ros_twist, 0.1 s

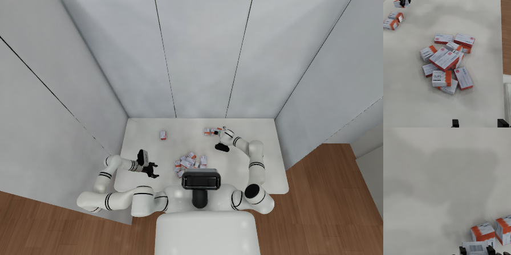R 546 -164 72, 51 3 -86, 21 96 16, 32. L 240 267 160, 11 -53 -84, -98 -21 0, 59. Camera -159 16 1396, 50 2 -87, -1 -100 -2

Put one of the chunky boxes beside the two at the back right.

right_twist: {linear: {x: 0.040, y: -0.037, z: -0.031}, angular: {x: -0.26, y: -0.23, z: 0.23}}
right_gripper: {position: 0.021}
left_twist: {linear: {x: 0.000, y: 0.000, z: 0.000}, angular: {x: 0.00, y: 0.00, z: 0.00}}
left_gripper: {position: 0.059}
